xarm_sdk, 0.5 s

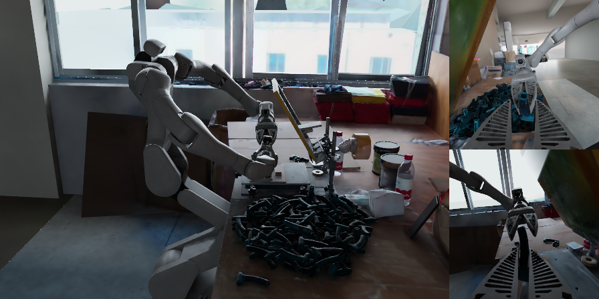R 197 12 160, 1 98 -18, 100 -2 -9, 18. L 198 61 190, 1 -99 -16, -100 0 -8, 44. Base. Camera 200 -1748 809, -10 93 -34, 99 10 0
right.set_servo_cartesian([197.2, 12.3, 159.6, -153.0, -78.5, 62.3])
right.set_gripper_position(129)
left.set_servo_cartesian([197.8, 61.2, 190.5, -152.6, -79.7, -117.0])
left.set_gripper_position(309)
base.move(0.0, 0.0, 0.0)

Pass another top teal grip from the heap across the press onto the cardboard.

right.set_servo_cartesian([195.2, 18.6, 159.3, -144.3, -80.9, 53.5])
right.set_gripper_position(24)
left.set_servo_cartesian([197.9, 49.5, 193.0, -148.3, -81.1, -121.6])
left.set_gripper_position(310)
base.move(-0.2, -0.1, 0.0)
